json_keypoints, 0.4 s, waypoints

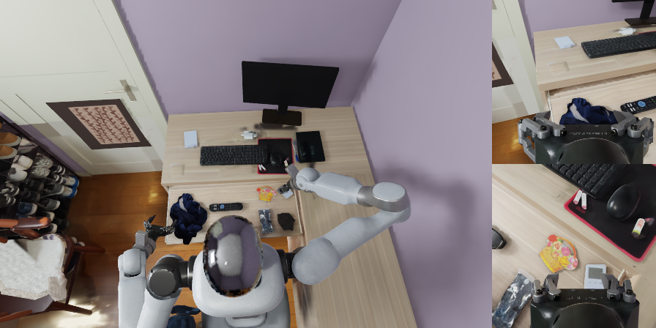R 448 -244 140, 30 22 -93, 58 -81 -1, 69. L 300 344 217, 78 -20 -59, -27 -96 -2, 102. Camera -112 -31 1473, 47 -2 -88, -6 -100 -1
{"right": {"points": [412.6, -270.5, 251.7, 422.7, -207.9, 140.6, 474.2, -280.1, 140.0]}, "left": {"points": [206.4, 368.5, 287.3, 284.2, 285.6, 215.3, 316.5, 403.0, 218.1]}}

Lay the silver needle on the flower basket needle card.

{"done": true}
